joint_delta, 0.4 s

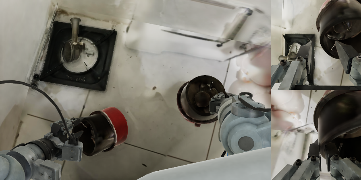R joints -2 36 -89 130 -74 -22 -79, 292 -213 237, 45 -16 -88, 21 97 -7, 8. L joints 91 -41 -15 -111 42 -9 32, 295 163 172, 39 -52 -76, -78 25 -58, 38. Camera 105 53 1209, 24 -5 -97, -20 -98 0

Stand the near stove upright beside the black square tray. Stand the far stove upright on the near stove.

R500501500500499499499492 L462472532530525498507500
